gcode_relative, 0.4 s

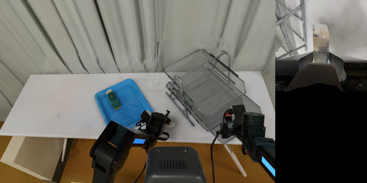R 398 -253 157, 67 5 -74, -12 99 -3, 59. L 464 37 63, 71 -22 -67, -49 53 -69, 29. Camera -6 1 956, 58 17 -80, 10 -99 -14

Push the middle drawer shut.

T1 G91 G1 X-23.2 Y26.9 Z0.8 A-8.8 B-7.4 C11.8 S45.6
T2 G91 G1 X-0.2 Y0.1 Z-0.2 A0.0 B0.0 C0.0 S23.4
